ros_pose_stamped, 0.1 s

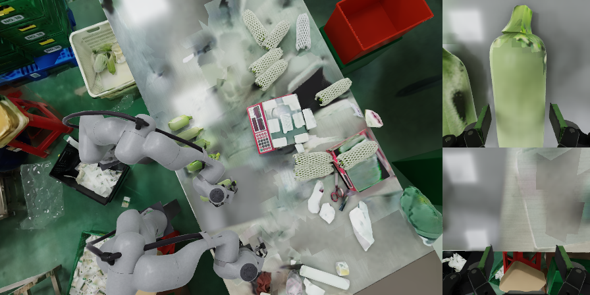R 403 -559 217, 0 0 -100, -1 -100 0, 87. L 419 -258 39, 1 0 -100, 1 -100 0, 81. Camera 473 -169 1567, 5 8 -100, 89 -45 1
right_pose: {position: {x: 0.4031, y: -0.5587, z: 0.2173}, orientation: {x: -1.000, y: 0.007, z: -0.002, w: 0.002}}
right_gripper: {position: 0.0869}
left_pose: {position: {x: 0.4185, y: -0.2578, z: 0.0392}, orientation: {x: -1.000, y: -0.004, z: -0.005, w: 0.001}}
left_gripper: {position: 0.0808}

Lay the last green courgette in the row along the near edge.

right_pose: {position: {x: 0.4030, y: -0.5588, z: 0.2173}, orientation: {x: -1.000, y: 0.007, z: -0.002, w: 0.003}}
right_gripper: {position: 0.0876}
left_pose: {position: {x: 0.4162, y: -0.2567, z: 0.1198}, orientation: {x: -1.000, y: -0.004, z: 0.001, w: -0.001}}
left_gripper: {position: 0.0806}
